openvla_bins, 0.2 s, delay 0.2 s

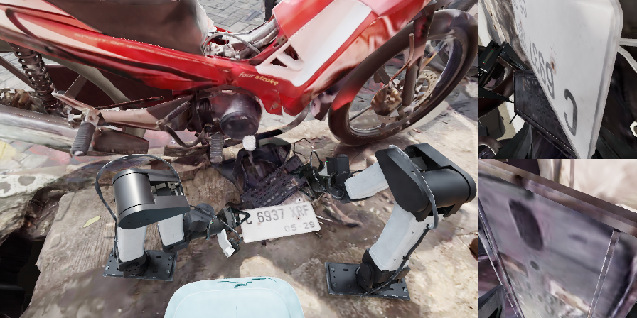R 223 82 834, -55 -2 84, 49 80 34, 76. L 14 201 737, 85 -4 53, -42 56 71, 40. Camera 834, -4 -55 -83

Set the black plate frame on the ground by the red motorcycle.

128 128 128 128 128 128 198 128 128 127 128 129 129 103
